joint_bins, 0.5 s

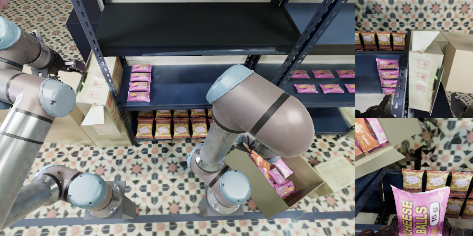R joints 42 -85 151 -173 -70 -48, 416 -394 597, 46 1 -89, -6 100 -1, 63. L joints 72 -127 112 -103 -81 -16, 374 336 993, 50 1 -87, -3 100 -1, 88. Camera -147 -35 1507, 53 -3 -85, -3 -100 2

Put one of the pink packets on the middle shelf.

129 126 129 128 128 129 183 128 128 128 128 128 128 255
